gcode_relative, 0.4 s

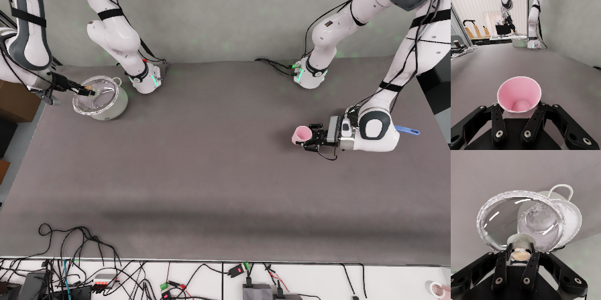R 211 -693 233, -37 25 -90, -55 -83 0, 48. L 439 364 129, -30 -83 -48, -94 34 -1, 69. Camera 802 35 935, -35 -4 -94, 0 100 -4

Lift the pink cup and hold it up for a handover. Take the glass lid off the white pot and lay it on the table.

T1 G91 G1 X83.4 Y69.5 Z-3.5 A0.2 B0.1 C0.1 S7.3
T2 G91 G1 X-8.4 Y-106.6 Z23.9 A0.1 B-0.2 C7.7 S29.2
